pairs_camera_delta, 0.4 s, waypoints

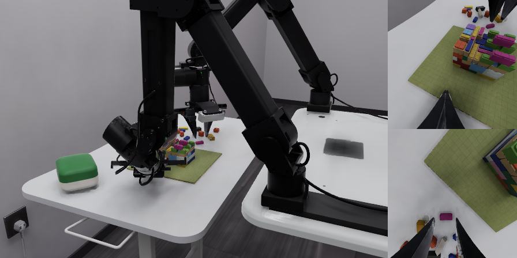R 20 13 1058, 4 97 25, -93 12 -35, 33. L -104 100 882, -1 25 97, 100 -1 1, 0. Camera 409, 0 -94 -34

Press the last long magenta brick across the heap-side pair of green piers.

R: position x=+0 y=+21 z=+7 rotation rx=+25.1 ry=-3.4 rz=+9.0 grip=+1 | L: position x=+0 y=+0 z=+0 rotation rx=+0.0 ry=+0.0 rz=+0.1
